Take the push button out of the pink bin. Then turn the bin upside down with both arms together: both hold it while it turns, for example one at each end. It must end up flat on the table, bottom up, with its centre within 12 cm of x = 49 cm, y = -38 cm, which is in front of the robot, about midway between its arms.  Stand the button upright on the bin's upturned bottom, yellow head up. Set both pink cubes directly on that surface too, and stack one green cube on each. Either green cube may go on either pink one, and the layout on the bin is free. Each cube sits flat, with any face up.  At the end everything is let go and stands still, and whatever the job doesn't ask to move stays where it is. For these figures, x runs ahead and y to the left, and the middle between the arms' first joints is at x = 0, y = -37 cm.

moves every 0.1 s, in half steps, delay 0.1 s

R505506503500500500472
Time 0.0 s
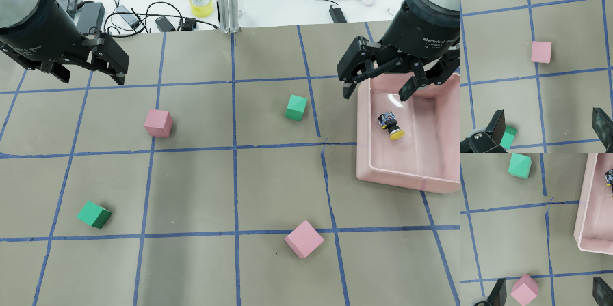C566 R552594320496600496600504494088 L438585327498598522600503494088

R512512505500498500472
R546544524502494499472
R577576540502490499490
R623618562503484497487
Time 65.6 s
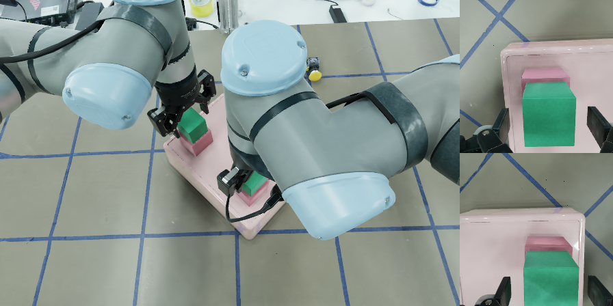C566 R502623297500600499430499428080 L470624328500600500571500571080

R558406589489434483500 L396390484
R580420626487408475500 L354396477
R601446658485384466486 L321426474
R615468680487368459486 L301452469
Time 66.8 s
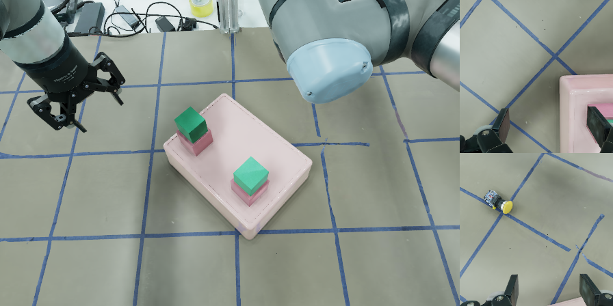C566 R535617353532591527560502420066 L431606322500600500571500571080

R630706712546346470500
R628718706549346475500
R612704674546368480500
R594688640541390484500
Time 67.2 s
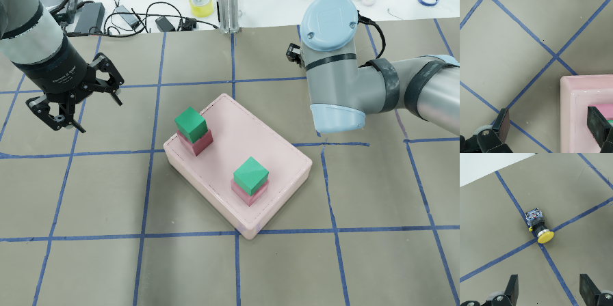C566 R547637376518583552592504462066 L430607322500600500571500571080

R570642595531420487500
R546596553521452491500
R525554524511474494500
R513530510506488498500
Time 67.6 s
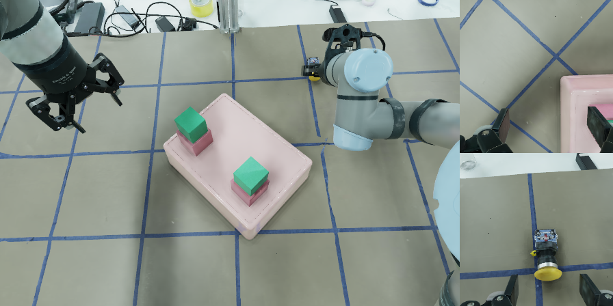C566 R557656390500574567600501499066 L430607322500600500571500571080

R505516503502494499500
R504510502
R503506500
R503506500
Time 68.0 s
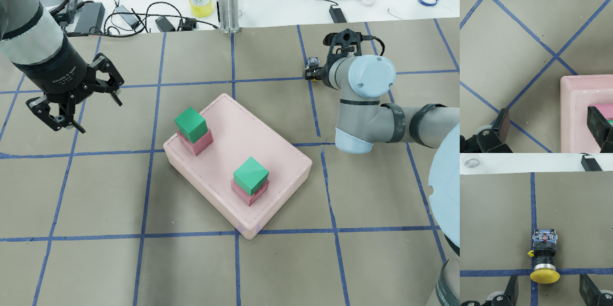C566 R558658391498573568600500503066 L430607322500600500571500571080

R500504500
hold
hold
hold
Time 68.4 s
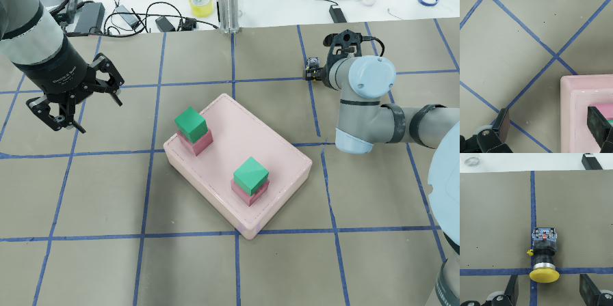C566 R558659391497573568600500503066 L430607322500600500571500571080

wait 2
R499494511
R498492523500504500500
R495502553
R492512579500506500500
R493536589
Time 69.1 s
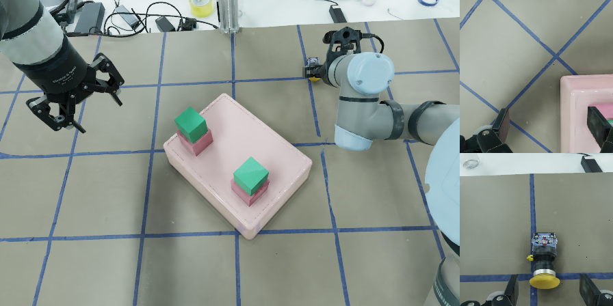C566 R558658393498573568600500502066 L430607322500600500571500571080

R494554593
R496556573
R497550557
R499536537500502500460
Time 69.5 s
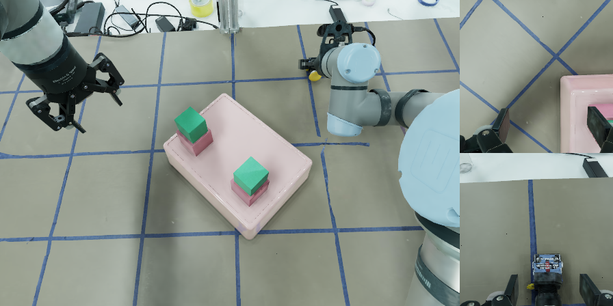C566 R557663404499573568600500501066 L430607322500600500571500571080

R498524523500500500460
R499514511500500500460
R499508506
R500504503500500500460
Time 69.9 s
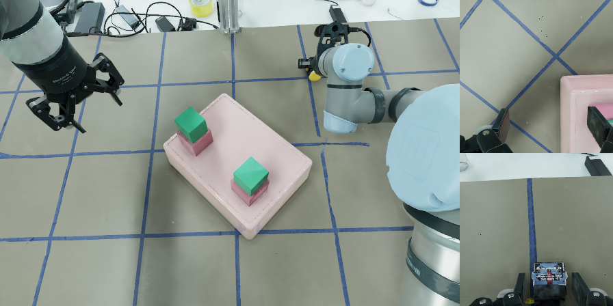C566 R557667407499573568600501500044 L430607322500600500571500571080

R498502501500500500464
R498502501500500500467
R500502500500500500467
R499502498500500500467
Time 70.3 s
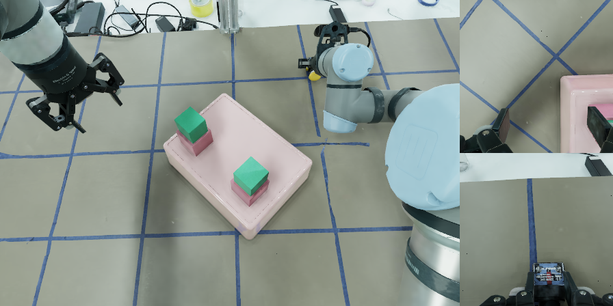C566 R557667408499573568600500500033 L430607322500600500571500571080

hold
R499496498
R500488497
R495456491494502499490
R492424484490504500490
R471378452474514500490
R452344423458522503490
R425334380437534505490
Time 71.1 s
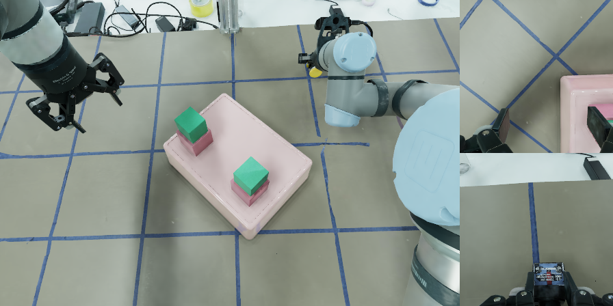C566 R555660406501576565600501498033 L430607322500600500571500571080

R404330349420542509490
R389360322409548515490
R381390305402550519490
R374424293398552527490
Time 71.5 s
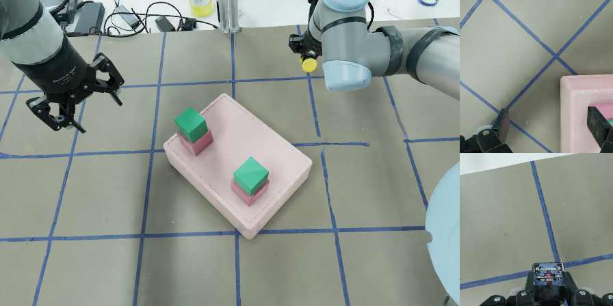C566 R545642391505592539598502483033 L430607322500600500571500571080

R368448290396554531490
R366464287397556538490
R367474291401556543490
R366480297403554549490
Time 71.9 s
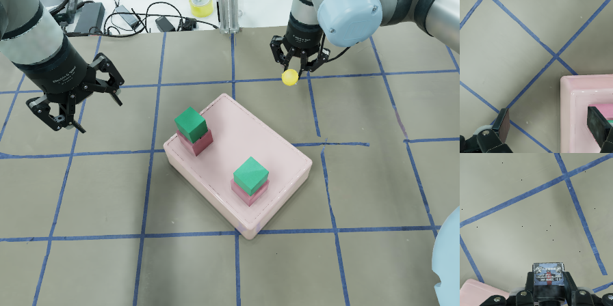C566 R529636367496600497592502461033 L430607322500600500571500571080

R367486301407554553490
R378488323418550552490
R392490343428546551490
R419510383446534539490
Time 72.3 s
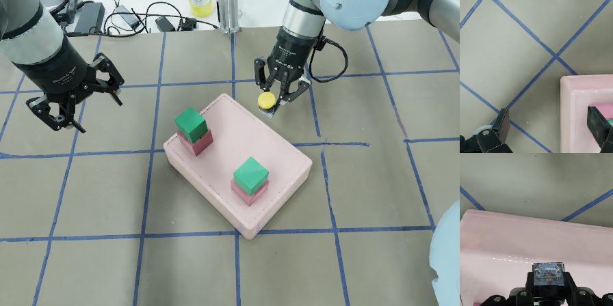C566 R513635343471588463581501441033 L430607322500600500571500571080

R444528419464524529490
R466538453478516518490
R483542473489508509490
R491534486495504504490
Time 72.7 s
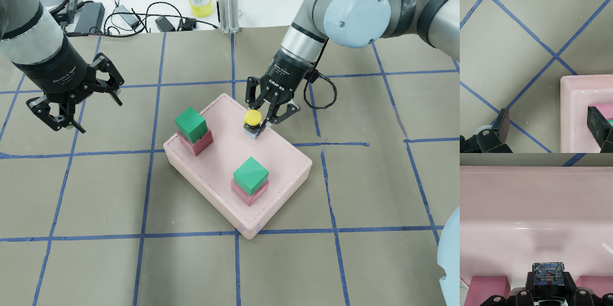C566 R505637331455575452573500432033 L430607322500600500571500571080

R496522493
R500512497
R500506497
hold
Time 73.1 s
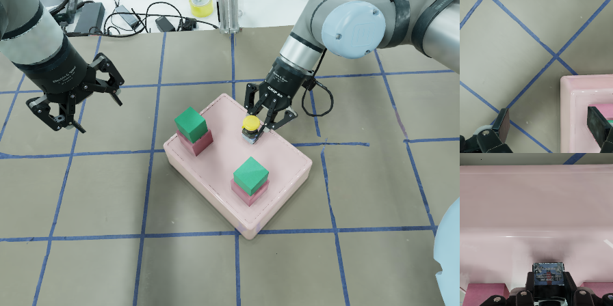C566 R504641330454574452572500431033 L430607322500600500571500571080

hold
hold
hold
hold
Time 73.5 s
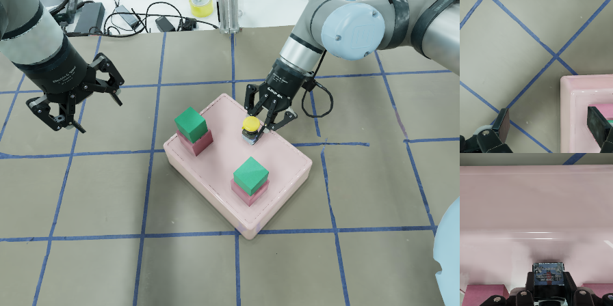C566 R504641330454574452572500431033 L430607322500600500571500571080

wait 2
R501500502500500500540
R501504502500500500540
R501506502500500500540
R501504502500500500540
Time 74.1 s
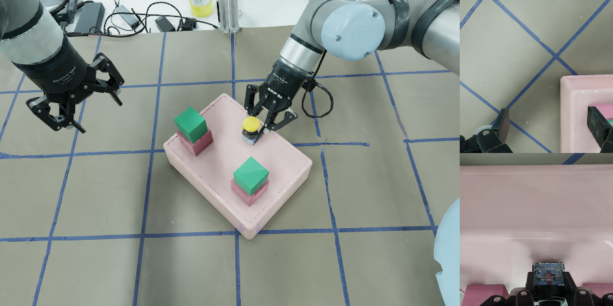C566 R504641330454574452572500431037 L430607322500600500571500571080

R501502502500500500533
R501500502498500501518
R509474511
R518450519
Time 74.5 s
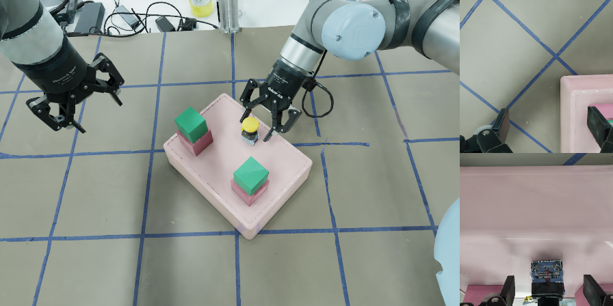C566 R504641330453574452572500431074 L430607322500600500571500571080

R540414542
R561386561
R573384572
R578392579
